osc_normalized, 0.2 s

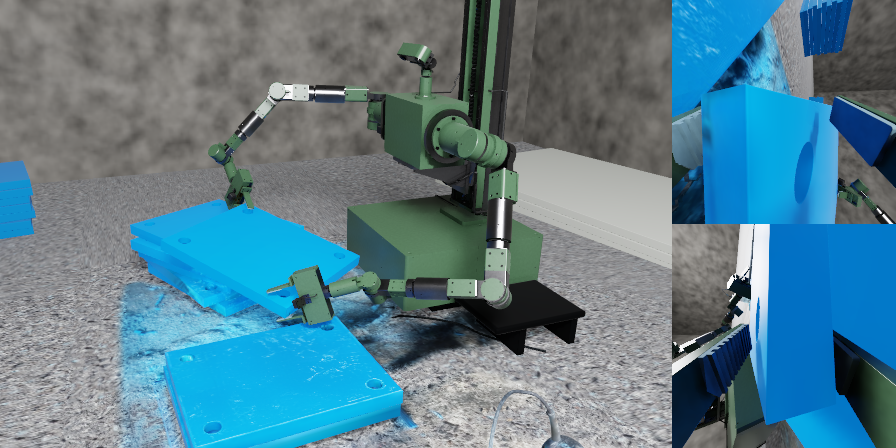R 549 -305 262, -7 87 -49, 32 -44 -84, 58. L 583 254 164, 83 -45 -33, 23 -26 94, 83. Camera 938 1742 965, -32 -88 -34, -94 34 0

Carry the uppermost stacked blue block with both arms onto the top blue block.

[0.000, -0.013, 0.001, -0.010, -0.006, 0.000, 0.62, 0.002, 0.009, -0.009, 0.004, 0.004, -0.004, 0.06]
